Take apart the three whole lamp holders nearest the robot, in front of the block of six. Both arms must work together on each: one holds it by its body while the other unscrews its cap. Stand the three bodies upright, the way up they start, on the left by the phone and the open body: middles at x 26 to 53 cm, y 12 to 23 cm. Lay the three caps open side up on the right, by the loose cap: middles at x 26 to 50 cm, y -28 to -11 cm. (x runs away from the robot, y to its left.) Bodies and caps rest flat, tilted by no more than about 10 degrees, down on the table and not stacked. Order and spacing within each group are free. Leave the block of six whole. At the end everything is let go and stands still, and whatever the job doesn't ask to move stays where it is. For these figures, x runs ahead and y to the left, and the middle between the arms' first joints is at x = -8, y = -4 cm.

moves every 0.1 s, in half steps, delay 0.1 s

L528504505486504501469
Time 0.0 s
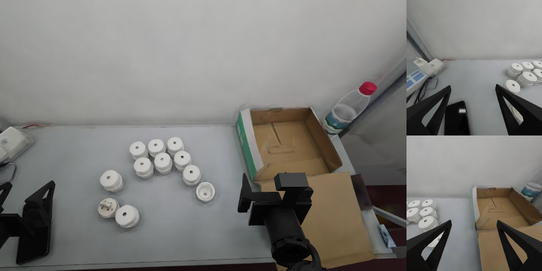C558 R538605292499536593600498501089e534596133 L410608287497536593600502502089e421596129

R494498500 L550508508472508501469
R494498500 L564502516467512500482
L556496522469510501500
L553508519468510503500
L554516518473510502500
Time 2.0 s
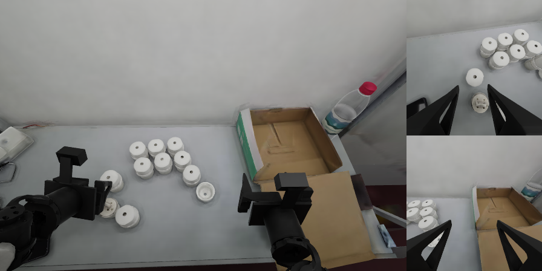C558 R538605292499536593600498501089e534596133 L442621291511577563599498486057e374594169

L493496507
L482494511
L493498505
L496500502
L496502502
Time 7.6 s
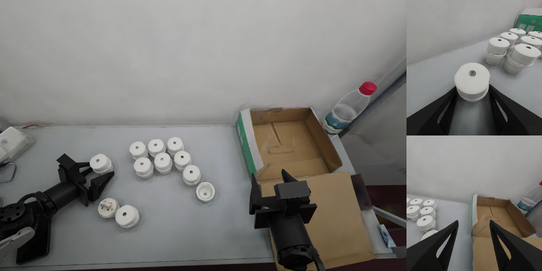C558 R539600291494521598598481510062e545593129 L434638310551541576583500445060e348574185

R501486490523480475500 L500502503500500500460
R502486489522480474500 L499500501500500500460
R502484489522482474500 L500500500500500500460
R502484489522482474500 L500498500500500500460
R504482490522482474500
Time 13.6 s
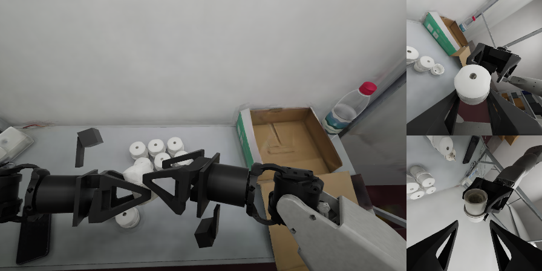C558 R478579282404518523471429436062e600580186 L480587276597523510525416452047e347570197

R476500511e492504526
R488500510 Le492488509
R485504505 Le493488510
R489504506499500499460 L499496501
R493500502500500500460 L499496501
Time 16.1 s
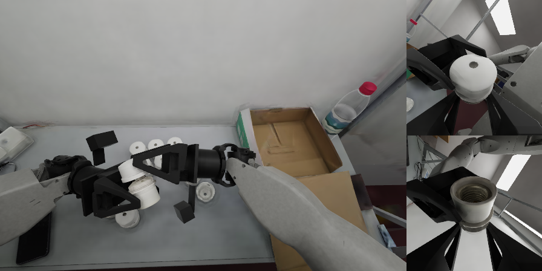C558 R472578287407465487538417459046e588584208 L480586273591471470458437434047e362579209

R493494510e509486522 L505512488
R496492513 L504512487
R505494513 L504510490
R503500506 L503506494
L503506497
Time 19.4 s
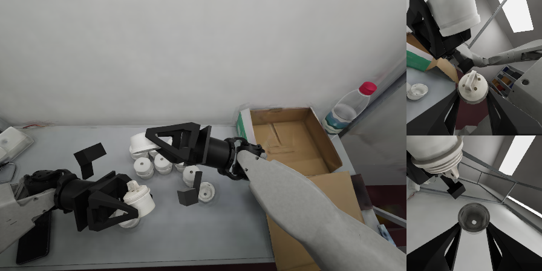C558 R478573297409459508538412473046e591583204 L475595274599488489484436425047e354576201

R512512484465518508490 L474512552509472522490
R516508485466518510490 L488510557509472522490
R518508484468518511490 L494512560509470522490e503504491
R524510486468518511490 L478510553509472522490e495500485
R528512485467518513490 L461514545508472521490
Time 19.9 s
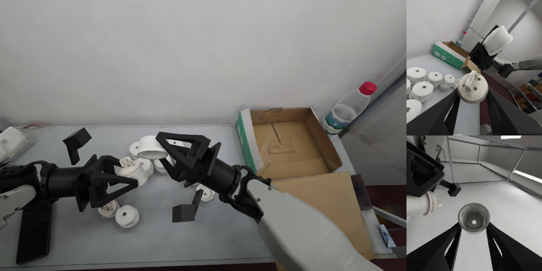C558 R482575295417457536543410493046e595583191 L470597291598508517519444419047e349572197

R535518483465518511490 L452520540507472522490
R538522483466518510490 L442522542508470524490
R540524480468518511490 L435520543509470525490
R542526481468520511490 L438518538509472522490
R523520484480510506490 L461514518505484513490
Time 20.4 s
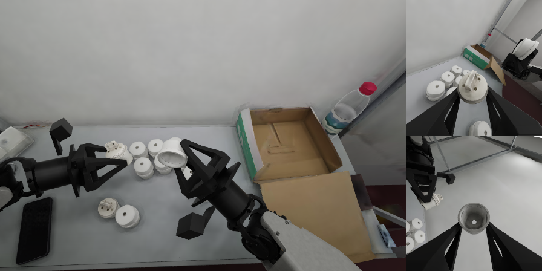C558 R493579293431464563553416510046e600581178 L457603302586525544550457425047e345569193

R523520484482510508490 L461518516503484514490
R534518490476514511490 L447520527506478520490
R528516488479512508490 L457514523506482514490
R519522482483508506490 L450516519505486513490e494498480
R522520488482510508490 L441522522505484513490e494498480
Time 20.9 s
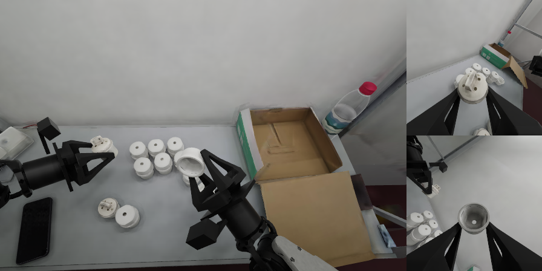C558 R499584290439471574560422519046e603578170 L446607307575532557566467432047e342567190

R526518489481512509490 L433530522503480514490
R517514488487508505490 L458522510502488510490
R518518487487508505490 L450524513502488513490
R528522488483510509490 L439526522506484514490
R535524486481512509490 L429528527506482514490
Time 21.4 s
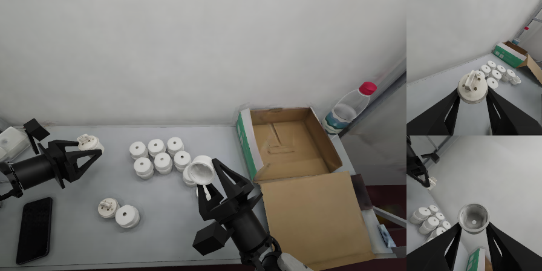C558 R506588289449479583567430524046e604576164 L434612312564537568577477440047e341566187

R524522486486508506490e499494469 L445526518503486511490
R522522485485510508490e496496466 L459538514502486513490e511516488
R531530485482512511490 L464554518505482515490
R532534480479512511490 L471566517505480515490
R535542480475514512490 L489576503505478515490
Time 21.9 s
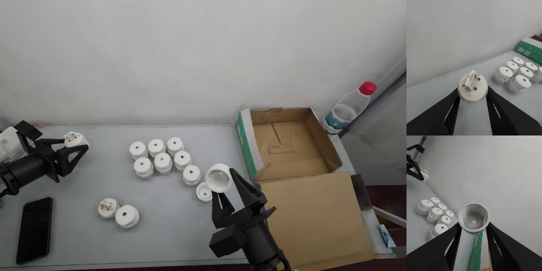C558 R514595286458490590574439527046e605573157 L421622318546541579588491453047e344569185

R536544482475516515490 L499576499506474517490
R525534485482512511490 L507556495503482511490
R517542488478514512490 L511544497500494503490
R514550491472518518490 L503538500
R506556497470518521490 L490530505
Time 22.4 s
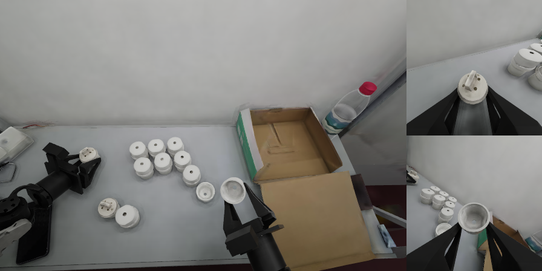C558 R521606284471506596584454528046e602574150 L422637317533542585593499464047e351577183

R499562499470516521490 L493520505
R496564504471516522490e444540478 L496508504500500500514
R496566510471516522490e440542482 L497504503499500501511
R496566507470514524490 L496502496499500501510
R493566505470512524490 L495498493e500500489
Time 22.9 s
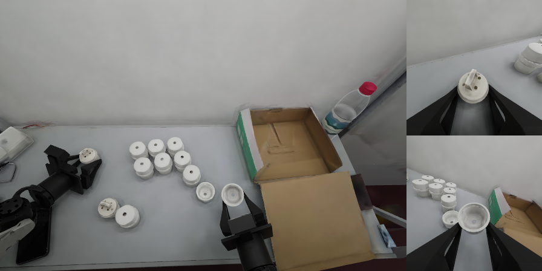C558 R521623284480529594595480526046e592581146 L421639317532542585594500465057e351577182

R497562506471508525490 L488478475
R500560506473506526490 L481462455
R500544503484504515490 L490442458
R499530501 L489438471497498503500
R496524502 L498430482500496503500
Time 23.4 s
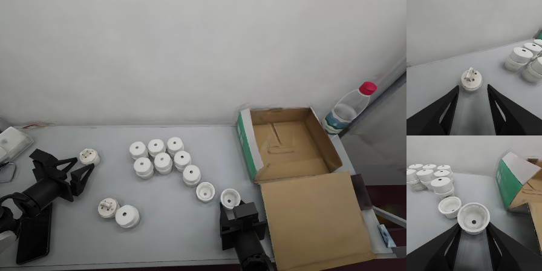C558 R522636285480543588597499523046e586585146 L419630310531543585594500466057e346572177

R497514503 L504450490
R494510500 L517472472
R494508500 L529484451497496500500
R494506500 L537486439e504504463
R496506499501500501514 L549490439499498499500e511512461
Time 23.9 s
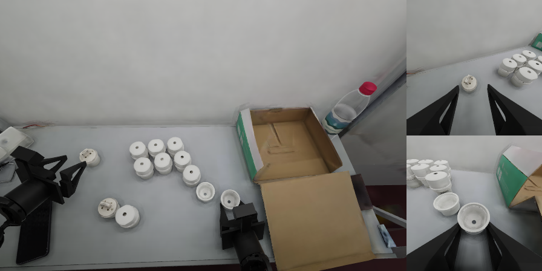C558 R522639285480543588597499523046e585586146 L424619303529542586595500468057e343569174

R494502500503500500514 L546500439
R494502500500500500512 L551504439499496499500
R494502497 L535504459
R496498496 L535502462
R497498494 L538498453500498500500
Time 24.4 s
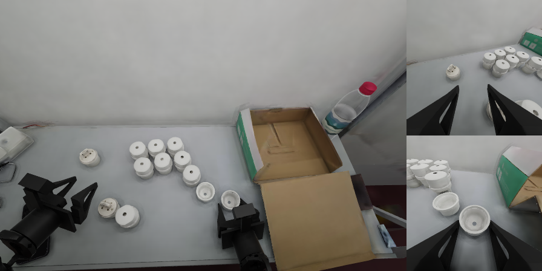C558 R522639285480542588597499523058e585586146 L434619291526542587596500471057e346572166

R498498493 L545498443500496500500
R498498493 L539504457e522518471
R501484482 L537506458497498500500e524520471
R503470473 L538500453500494500500
R504462466 L546500444
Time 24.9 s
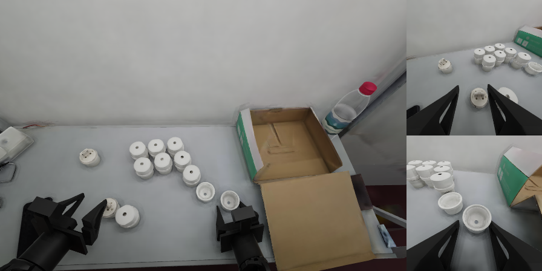C558 R521636282479542588597500523058e586584144 L441619280521541589597502476057e351576160

R506478479 L539502457
R504466481 L533510462499498499500
R505448483e509482476 L532514459501494501500
R504434484e510480474 L539518452e545526452
R499462486 L534516461e541520453
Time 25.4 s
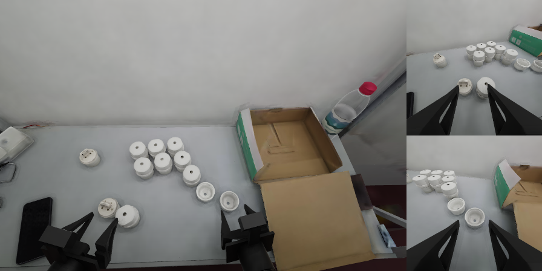C558 R523624278480542588597499523058e590580140 L452620269521540589597501477057e356579154

R497488492 L516530477496498499500
R500504494 L504536493
L499536501
L500530500
L506522500e521510484
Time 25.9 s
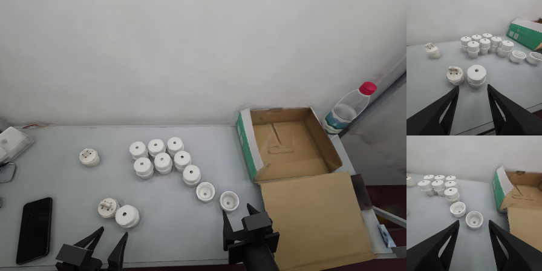C558 R523622277479542588597499523058e590579138 L454628265520542589598500478057e362582148

L503516500e522510482
L501518496
L504520493
L501518496
L501516499
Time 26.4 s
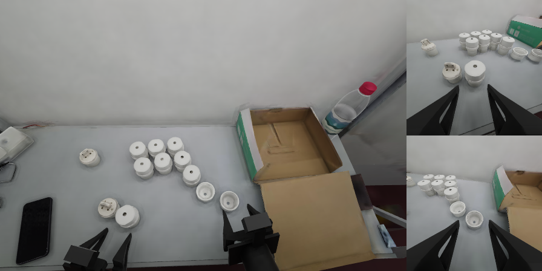C558 R523623277480542588597499523058e590579138 L455631265520541589598500478057e365584146

L501512499
L501506499
Le507502493
hold
hold
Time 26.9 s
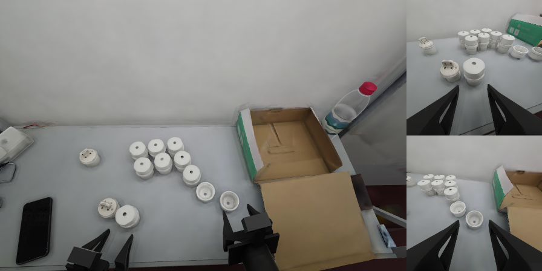C558 R523623277480542588597499523058e590579138 L456632265520541589597500478057e366584146

hold
L500506506
L502508513
L502510515
L502508518
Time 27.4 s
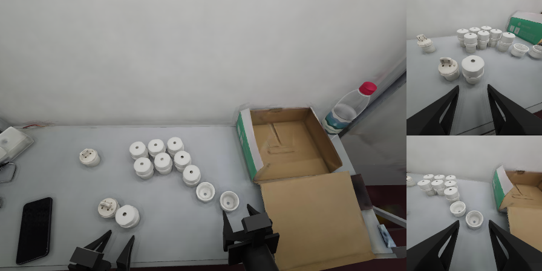C558 R523623277480542588597499523058e590579138 L456634265520542589597500477057e367585146

L502504515
L501504514
L502504515
L502502513
L502498507
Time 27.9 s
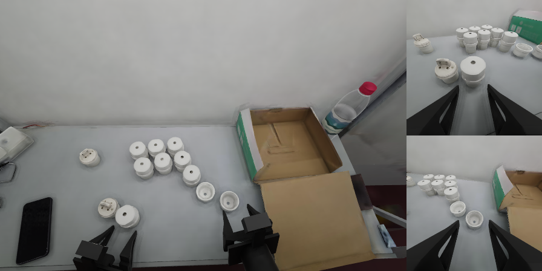C558 R523623277480542588597499523058e591578138 L456636268520542589597500477057e368587147

hold
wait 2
R500470500510492493505 L505506518
R501438501521486484505 L510510534
R501438501519486485500 L510508534
R501438499521486484500 L510504531
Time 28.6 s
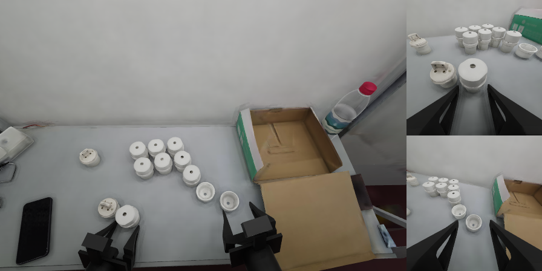C558 R523615277476536590595490529062e595575139 L458637272520541589597501478057e370588150

R504432498525482479500 L508506529
R501452499518488487500 L504506520
R506458503518488487500e529476507 L503500514
R501458501523484481500 L502500510
R500456497527480476500 L502500507500498500460
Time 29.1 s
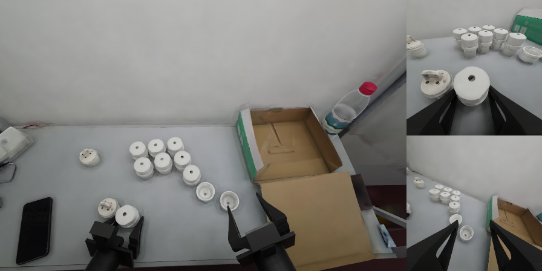C558 R523602277470522593588470536062e605568142 L459638276520541589597501478057e373591153

R501458499527480476500 L502500504500498500460
R503460500527480476500 L501500501500500500460
R503462500527480476500 L499500501500500500460
R506466500527482476500 L499500501500500500460
R506468500527482476500 L499498501
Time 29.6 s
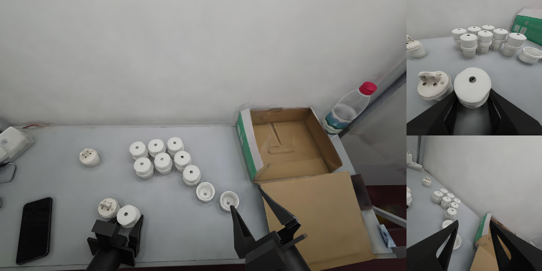C558 R523592276457507590573443539062e614559147 L459638277520541589598500478048e374591153

R506474500529482475500 L503482494
R504476501529482475500 L508466488
R504478501526482478500 L508442486
R504478501525484479500 L504428487
R504486504518490484500 L498446490e497494483
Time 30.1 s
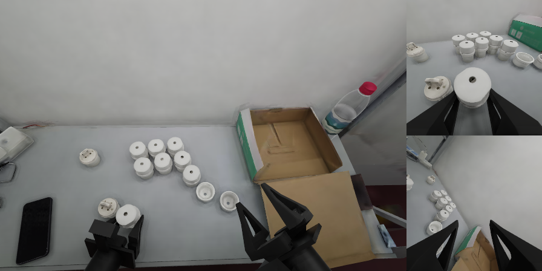C558 R524586276444496583553422532062e621551153 L461628275520542588597500478048e372590152

R503488503516490485500 L494448492494508492490e480486487
R501484501522486482500 L497440486487516482490
R501486501519488485500 L497442486490516485490
R502484507522488482500 L497438497490516485490
R497482503526484478500 L511438500484522479490
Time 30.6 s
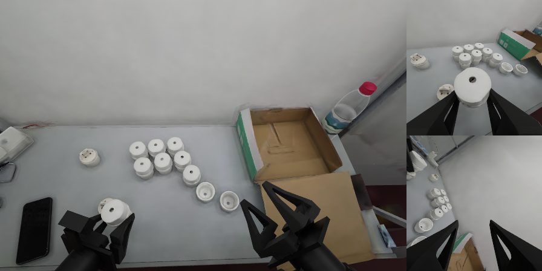C558 R524583275435491575539411523062e624547157 L460615273535547581594486468048e366586152

R485482505527482476500 L521434506482524478490
R473480508529482475500 L527426515485524478490
R457476512530482476500 L532432519486524476490
R445480509529482478500 L536438517486524476490e509514541
R438480514529484478500 L533450514484524477490e510514542
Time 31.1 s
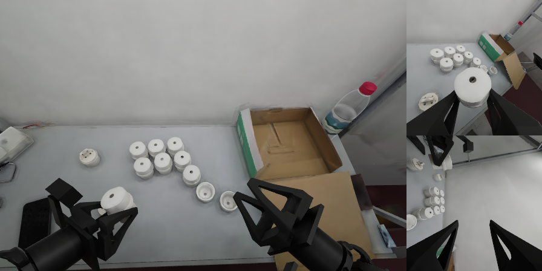C558 R515579275421490561515401504062e624549164 L468601274562550561579460453048e362585160

R434478518530484476500 L532454513482522475490
R431478518530484476500 L527460512485522475490
R431476518530484479500 L523468510484522477490
R438480516530484479500 L516472512482522478490e474484563
R447484516529484478500 L517472511484522477490e466476569
